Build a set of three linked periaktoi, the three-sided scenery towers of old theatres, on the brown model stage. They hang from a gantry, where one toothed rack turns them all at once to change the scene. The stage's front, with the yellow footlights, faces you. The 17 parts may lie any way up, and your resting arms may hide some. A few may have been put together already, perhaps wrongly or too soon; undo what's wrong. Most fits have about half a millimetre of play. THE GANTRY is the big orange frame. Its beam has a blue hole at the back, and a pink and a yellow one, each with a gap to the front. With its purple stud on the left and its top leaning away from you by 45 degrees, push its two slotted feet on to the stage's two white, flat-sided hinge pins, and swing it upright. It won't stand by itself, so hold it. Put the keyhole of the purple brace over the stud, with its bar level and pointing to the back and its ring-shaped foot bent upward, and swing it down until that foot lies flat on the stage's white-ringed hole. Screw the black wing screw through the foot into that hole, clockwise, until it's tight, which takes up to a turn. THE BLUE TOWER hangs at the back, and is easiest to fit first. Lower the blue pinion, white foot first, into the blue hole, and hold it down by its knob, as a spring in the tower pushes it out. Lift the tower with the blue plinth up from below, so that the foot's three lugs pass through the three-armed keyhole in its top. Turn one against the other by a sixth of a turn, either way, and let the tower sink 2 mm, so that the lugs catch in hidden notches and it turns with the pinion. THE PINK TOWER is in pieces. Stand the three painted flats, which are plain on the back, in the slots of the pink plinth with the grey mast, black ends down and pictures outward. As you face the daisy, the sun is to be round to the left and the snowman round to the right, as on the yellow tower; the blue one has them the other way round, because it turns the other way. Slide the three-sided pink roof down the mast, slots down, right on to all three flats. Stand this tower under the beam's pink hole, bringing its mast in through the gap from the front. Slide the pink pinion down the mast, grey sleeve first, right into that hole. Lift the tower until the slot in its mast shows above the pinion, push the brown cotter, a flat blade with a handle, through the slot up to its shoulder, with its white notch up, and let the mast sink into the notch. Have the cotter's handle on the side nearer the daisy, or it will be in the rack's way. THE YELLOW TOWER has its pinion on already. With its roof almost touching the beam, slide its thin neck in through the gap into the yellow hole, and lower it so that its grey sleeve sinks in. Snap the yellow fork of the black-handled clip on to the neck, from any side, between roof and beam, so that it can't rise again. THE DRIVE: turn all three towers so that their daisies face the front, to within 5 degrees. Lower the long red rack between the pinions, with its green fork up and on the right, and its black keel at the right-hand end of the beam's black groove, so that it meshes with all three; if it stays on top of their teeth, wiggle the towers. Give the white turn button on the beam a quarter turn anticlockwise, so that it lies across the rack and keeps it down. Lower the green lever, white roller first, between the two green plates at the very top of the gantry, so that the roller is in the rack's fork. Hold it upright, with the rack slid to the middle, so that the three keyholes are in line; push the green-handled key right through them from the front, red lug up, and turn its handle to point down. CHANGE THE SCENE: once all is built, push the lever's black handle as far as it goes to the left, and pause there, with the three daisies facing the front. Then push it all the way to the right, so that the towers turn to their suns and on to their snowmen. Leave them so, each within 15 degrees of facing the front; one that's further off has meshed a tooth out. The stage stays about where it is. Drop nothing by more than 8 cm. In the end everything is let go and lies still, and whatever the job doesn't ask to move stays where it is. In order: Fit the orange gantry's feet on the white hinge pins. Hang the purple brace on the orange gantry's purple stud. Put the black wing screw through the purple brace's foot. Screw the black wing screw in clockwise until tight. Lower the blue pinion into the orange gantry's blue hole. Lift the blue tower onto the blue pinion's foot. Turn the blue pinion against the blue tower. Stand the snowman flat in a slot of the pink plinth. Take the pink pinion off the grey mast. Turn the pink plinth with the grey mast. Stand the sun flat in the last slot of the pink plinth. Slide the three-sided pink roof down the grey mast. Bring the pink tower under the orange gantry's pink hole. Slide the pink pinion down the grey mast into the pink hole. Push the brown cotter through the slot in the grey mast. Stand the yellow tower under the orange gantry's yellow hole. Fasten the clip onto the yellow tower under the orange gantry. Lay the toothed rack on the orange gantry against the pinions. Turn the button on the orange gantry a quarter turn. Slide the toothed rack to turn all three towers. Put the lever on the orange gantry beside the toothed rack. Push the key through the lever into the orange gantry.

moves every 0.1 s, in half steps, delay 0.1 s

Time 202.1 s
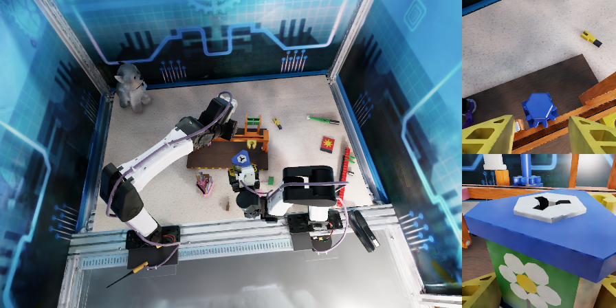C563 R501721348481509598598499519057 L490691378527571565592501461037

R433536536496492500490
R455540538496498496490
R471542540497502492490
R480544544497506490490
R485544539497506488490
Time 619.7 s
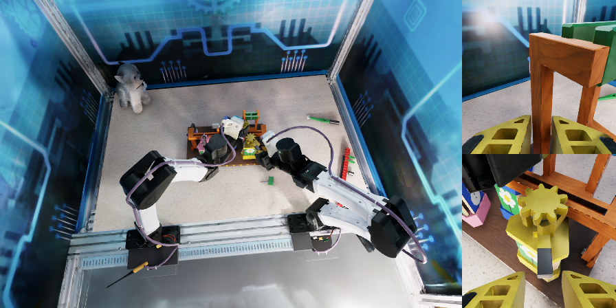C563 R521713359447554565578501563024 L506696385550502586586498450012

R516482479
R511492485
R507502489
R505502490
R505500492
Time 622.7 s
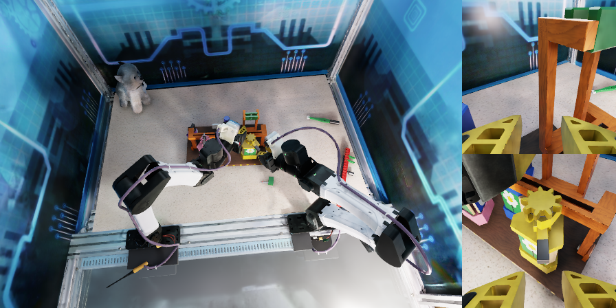C563 R523710356447554565578501563024 L502697380551504586586499449026

L494494477
L494498477
L496498482
L497494488
L499490492
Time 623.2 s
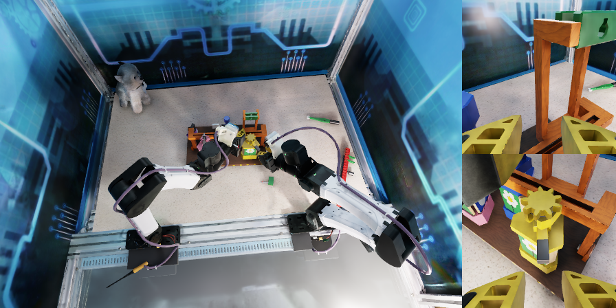C563 R523710356447554565578501563024 L501697377552504585585499448026

L499492494
L499494494
L498494496
L498496498
L498496500
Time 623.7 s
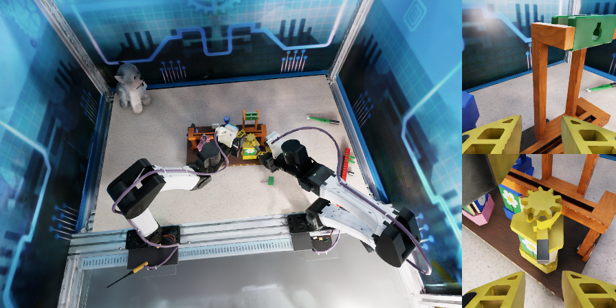C563 R523710356447554565578501563024 L501697376552504585585499448026

hold
hold
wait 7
R483482489506484504500 L489512483493500509500
R466466475509468507500 L479526466486500521500
R486452495519466508500 L476526450486506527500
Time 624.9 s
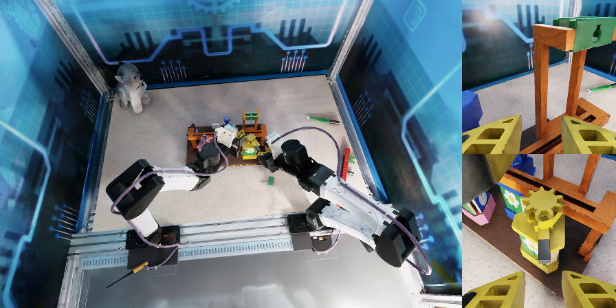C563 R522709355445554564577502564024 L500696375552504585586499448026

R512438521529468509500 L481528442485512533500
R536434545535474509500 L485538441485518537500
R525444534532474507500 L492544449487518535500
R517464532536478505514 L497544464487520535500
R521486538536484505514 L500540472489524537500
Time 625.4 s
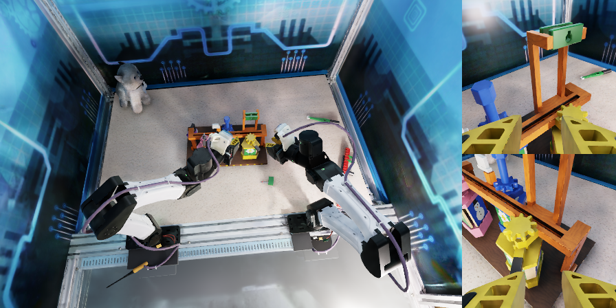C563 R529702362438543565571497570027 L495693365555511583583504444026

R534506551538492505508 L502532476489526539500
R530520543530496503500 L504522480491524533500
R511540533514490503500 L504514494491522529507
R498554528500486502500 L508506505491524529507
R497568530490486503500 L507498509491526529500
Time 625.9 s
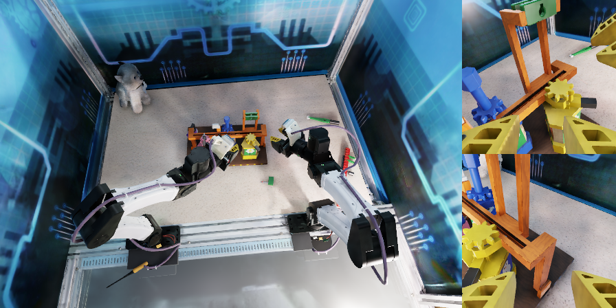C563 R535704372436533570572492569038 L495696361561524575575514435031

R498564518488488503500 L508496505492524523500
R489566511492488501500 L506502503490524525500
R481568506498488502500 L504510502486526527500
R475584508496488500500 L501510508484528529500
R478574500496490500500 L501512506486524525500
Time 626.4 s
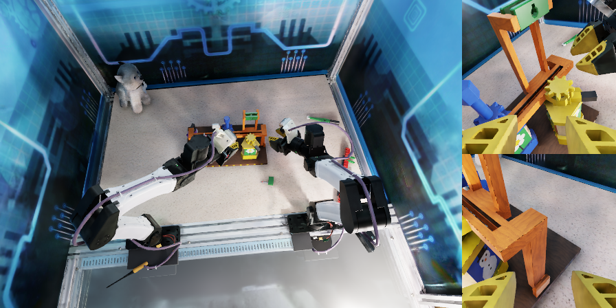C563 R535718378434538564570500572038 L496694363565534568566519427033

R482538494502490500500 L496522502476530528500
R489510489508492501500 L488532499467534533500
R491506487506494501500 L472526494457538534500
R494514481500494500500 L462522479451540532500
R494520479498494500500 L450518456441540527500
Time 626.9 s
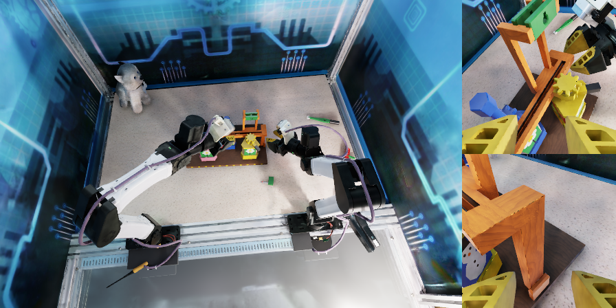C563 R533722381433537564569499573038 L493689367568547556554519418033

R494522477496492500500 L443512437436540523500
R494520481496494500500 L444502423435536515500
R495512490 L445492413435534507500
R497506494 L455494414440528503500
L459484416442524497500
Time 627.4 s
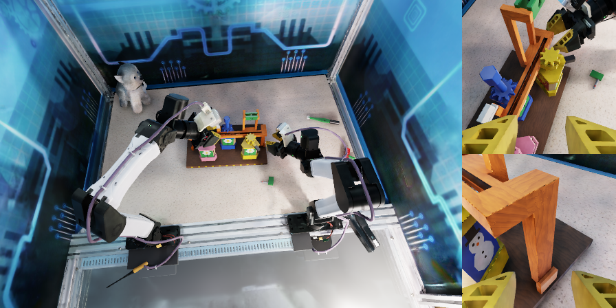C563 R533725378431538562567501574038 L482682361570564533540502409033

L461474416444520493500
L461462416445518489500
L463450421449514486500
L467444421451512484500
L470444427453510482500
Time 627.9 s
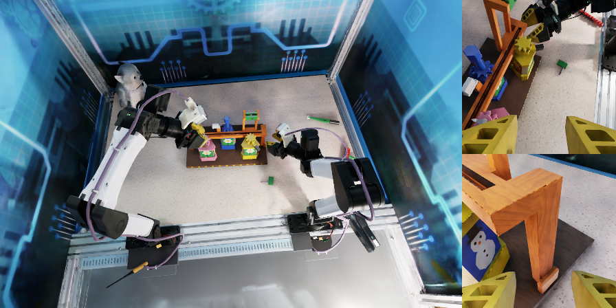C563 R532725378431538562567500575038 L473673352574565516535484408033

L473446443463506483500
L477452460471502484500
L482458472479502486500
L490470479481502486500
L496478476477504486500
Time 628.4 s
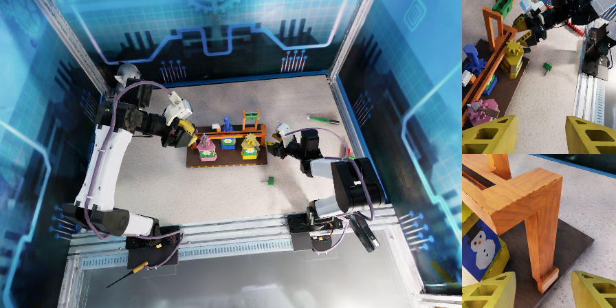C563 R532725378431538562567500575038 L467662347577562514536476410033

L498484472475506488500
L499482470475506488500
L498482472475506486500
L498486472475506486500
R498506502 L500490476477504488500
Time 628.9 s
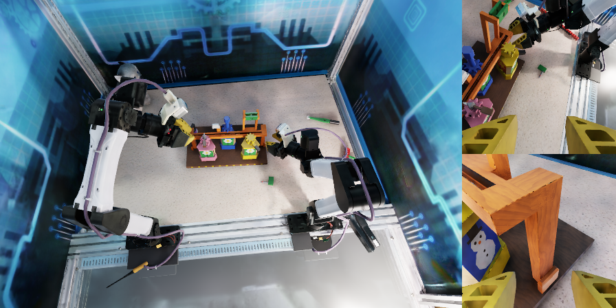C563 R532725378431538562567500575038 L466658344579560513535473410033

R498512502 L502492480479506490500
R498512504 L503492484481504490500
R500504504 L503492486481504490500
R499496506 L503494488481504490500
R500494504 L503494488481504490500
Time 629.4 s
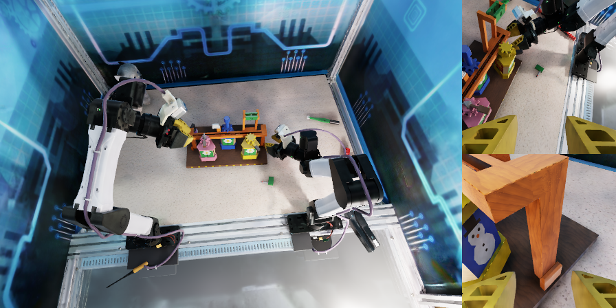C563 R532727378431539561566501575038 L466658343580560511534471411033

R502496504 L503498488483504491500
R502496504 L503500486487504493500
R502498504 L503498486490502495500
R502498504 L501500488494502499500
L501502492
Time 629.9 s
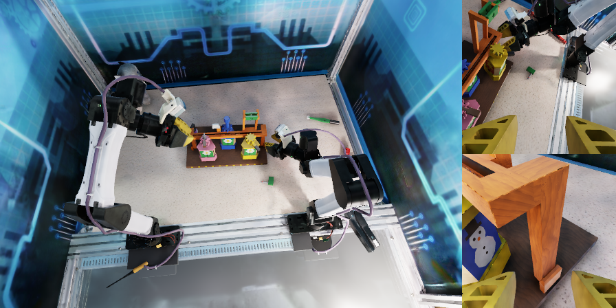C563 R532727378431538561566500575038 L466657343582556507531464412033

L499502494
L499504494
L499504494
L499504494
L499504494
L499504494
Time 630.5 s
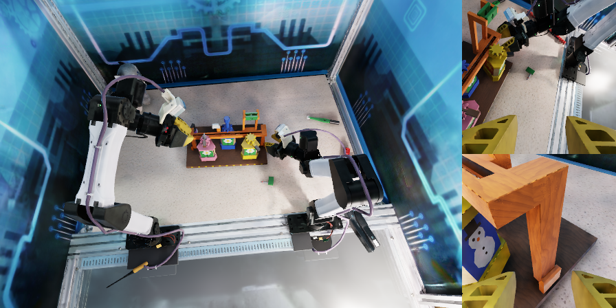C563 R532727378431538561566500575038 L466657343582556506531465412033

L499504494
L499504494
L499504494
R495496508502500500500 L499504494
R493492515506502503500 L499504492
R488492519 L499504492
R486492523506502503500 L499504494
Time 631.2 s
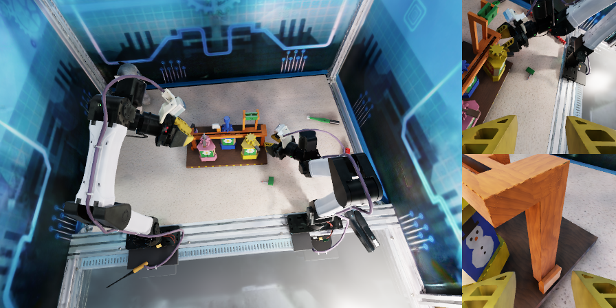C563 R531728378431539561567500575038 L466657343582556506531464412033

R486490525506502501500 L499504494
R486488527506502501500 L497504494
R486488527506502503500 L497504494
R486490525506502503500 L499504494
R486494523 L499504492
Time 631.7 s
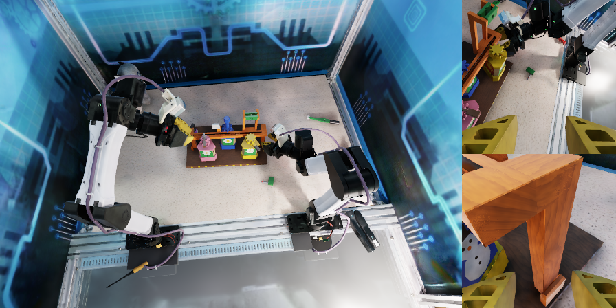C563 R528729381431539561566500575038 L466657343582556506531465412033

R486494521504500500500 L499504492
R488492521 L499502494
R488492521 L499502494
R486496519502500502500 L499502494
R489498517 L499502492
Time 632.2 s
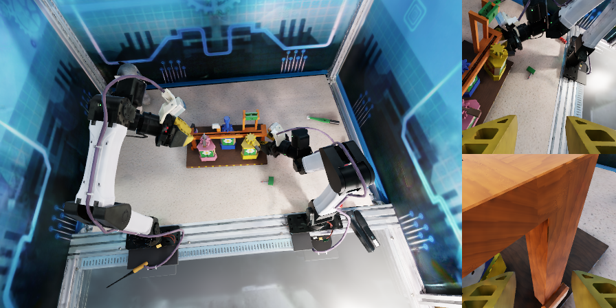C563 R526731382431539561566500575038 L466657343582557507532465412033

R493492515 L499502492
R495488514 L499502492
R495486514 L499502494
R497486512 L499502492
R497488512 L499502492
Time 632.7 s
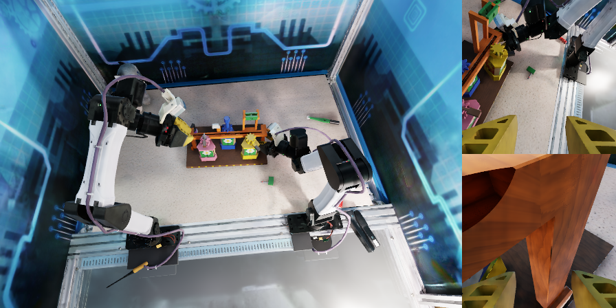C563 R525732383431540560566501575038 L466657343582557507532465412033

R497488512 L499502492
R497490510 L499502492
R499494506 L499502492
L499502492
L499502492
